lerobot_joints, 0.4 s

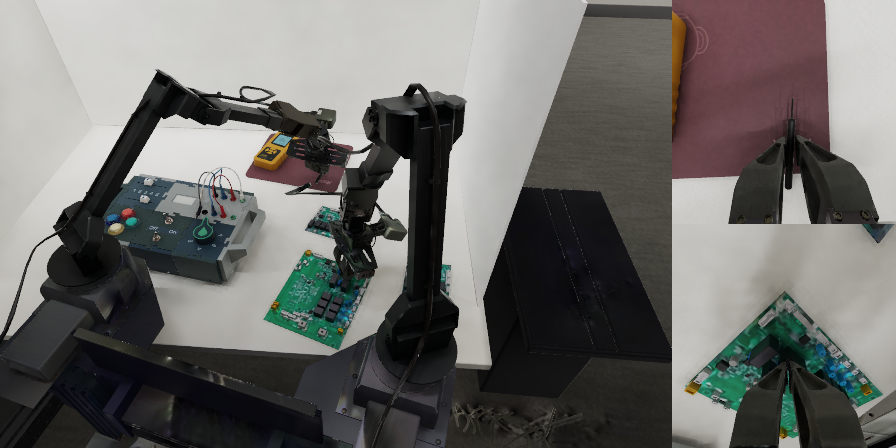R joints 33 17 46 10 31 76, 212 -127 34, -11 6 -99, -78 -63 4, 0. L joints -31 48 -16 20 40 -46, 524 29 38, 40 2 -92, 0 -100 -2, 7. Camera -368 -282 819, 66 20 -72, 29 -96 0
{"right_j1.pos": 32.9, "right_j2.pos": 16.8, "right_j3.pos": 46.1, "right_j4.pos": 9.5, "right_j5.pos": 30.9, "right_j6.pos": 76.5, "right_grip.pos": 0, "left_j1.pos": -31.2, "left_j2.pos": 47.7, "left_j3.pos": -16.1, "left_j4.pos": 20.4, "left_j5.pos": 39.7, "left_j6.pos": -45.8, "left_grip.pos": 11}

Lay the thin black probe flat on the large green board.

{"right_j1.pos": 32.9, "right_j2.pos": 17.3, "right_j3.pos": 46.2, "right_j4.pos": 9.5, "right_j5.pos": 30.4, "right_j6.pos": 76.6, "right_grip.pos": 0, "left_j1.pos": -37.6, "left_j2.pos": 35.1, "left_j3.pos": 1.4, "left_j4.pos": 25.6, "left_j5.pos": 35.2, "left_j6.pos": -54.9, "left_grip.pos": 0}
